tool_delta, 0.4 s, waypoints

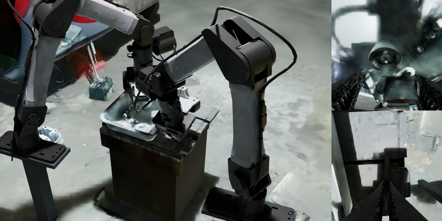R 36 737 904, 18 95 26, 84 -1 -54, 9. L -67 714 1095, 0 99 17, -99 2 -10, 83. Camera 751, 0 58 82, 100 0 0

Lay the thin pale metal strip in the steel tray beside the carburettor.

R510500464500499499491 L480512429520490493501
